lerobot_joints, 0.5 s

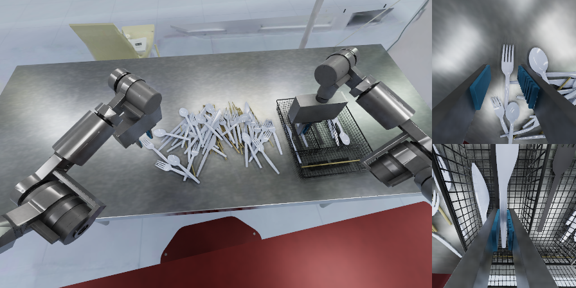R joints 145 -69 46 69 47 -104 -146, 404 -400 40, -1 0 -100, -8 -100 0, 9. L joints -131 -113 133 -55 -2 99 -85, 472 152 62, 15 13 -98, 62 -78 -1, 37. Torso joints 188. Base. Head -11 60. Camera 60 -17 657, 50 -10 -86, -21 -98 -1
{"right_j1.pos": 145.1, "right_j2.pos": -69.5, "right_j3.pos": 46.1, "right_j4.pos": 69.2, "right_j5.pos": 47.4, "right_j6.pos": -103.7, "right_j7.pos": -145.7, "right_grip.pos": 12, "left_j1.pos": -131.2, "left_j2.pos": -112.9, "left_j3.pos": 133.3, "left_j4.pos": -54.9, "left_j5.pos": -2.2, "left_j6.pos": 98.8, "left_j7.pos": -85.1, "left_grip.pos": 50, "t1.pos": 188.1, "forward.pos": 0.0, "left.pos": 0.0, "turn_left.pos": 0.0, "pan.pos": -11.4, "tilt.pos": 60.0}

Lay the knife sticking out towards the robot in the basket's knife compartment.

{"right_j1.pos": 143.5, "right_j2.pos": -69.9, "right_j3.pos": 45.3, "right_j4.pos": 67.3, "right_j5.pos": 46.6, "right_j6.pos": -100.6, "right_j7.pos": -146.6, "right_grip.pos": 27, "left_j1.pos": -133.0, "left_j2.pos": -109.9, "left_j3.pos": 139.3, "left_j4.pos": -55.0, "left_j5.pos": -9.1, "left_j6.pos": 97.6, "left_j7.pos": -88.7, "left_grip.pos": 50, "t1.pos": 188.1, "forward.pos": 0.0, "left.pos": 0.0, "turn_left.pos": 0.0, "pan.pos": -11.3, "tilt.pos": 60.0}
